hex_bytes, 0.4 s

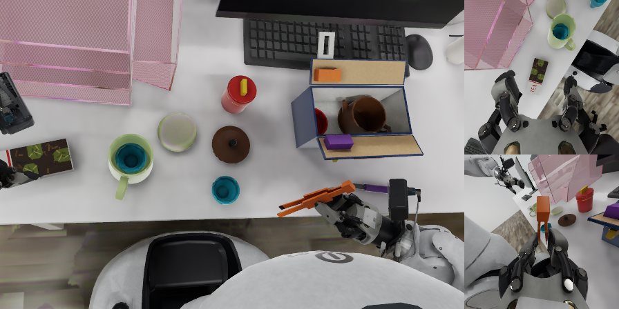R 342 711 81, -91 5 41, 39 45 80, 19. L -169 659 141, 49 82 31, 54 0 -84, 88. Camera 851, 23 95 22, 97 -24 0

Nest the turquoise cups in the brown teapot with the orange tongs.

8707C298A99258759EDD2800800800800800800444
